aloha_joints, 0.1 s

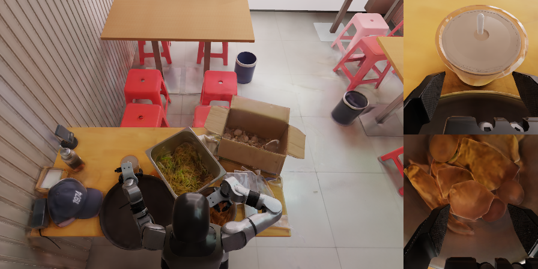R joints -60 -71 55 -37 10 34 77, 182 -109 80, -15 22 -96, 85 53 -1, 69. L joints -31 22 31 -7 7 72 -20, 353 322 52, 74 22 -63, 28 -96 0, 82. Camera -151 -12 1193, 54 -1 -84, 0 -100 2
[-0.541, 0.380, 0.538, -0.117, 0.117, 1.264, -0.341, 1.00, -1.046, -1.236, 0.962, -0.652, 0.168, 0.590, 1.338, 0.84]

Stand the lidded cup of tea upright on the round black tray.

[-0.559, 0.379, 0.542, -0.049, 0.116, 1.209, -0.334, 1.00, -1.036, -1.218, 1.002, -0.653, 0.120, 0.585, 1.318, 0.83]
